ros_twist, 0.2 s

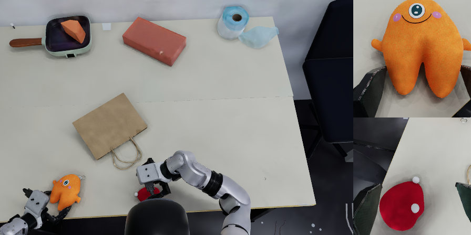R 224 63 79, -23 72 -66, 95 30 -1, 80. L 210 336 20, 62 -47 -63, -59 -81 2, 80. Camera 9 -31 983, 44 -2 -90, -6 -100 -1

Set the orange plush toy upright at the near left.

right_twist: {linear: {x: 0.000, y: -0.103, z: 0.006}, angular: {x: -0.32, y: 0.08, z: 0.13}}
right_gripper: {position: 0.081}
left_twist: {linear: {x: -0.001, y: 0.000, z: 0.006}, angular: {x: 0.00, y: 0.00, z: 0.00}}
left_gripper: {position: 0.082}
